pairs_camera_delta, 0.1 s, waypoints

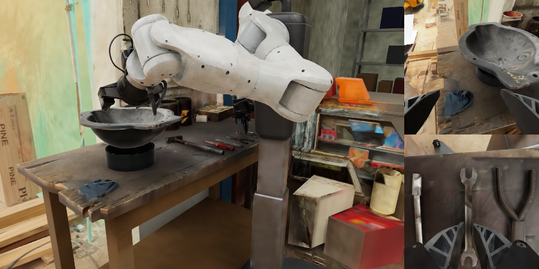R 197 -14 1406, 16 97 15, -65 22 -73, 11. L -200 -67 754, -46 35 81, 83 -16 54, 80. Camera 416, 0 -96 -29

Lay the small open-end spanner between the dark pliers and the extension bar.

R: position x=+0 y=+9 z=+3 rotation rx=+0.0 ry=-0.2 rz=+0.4 grip=-11
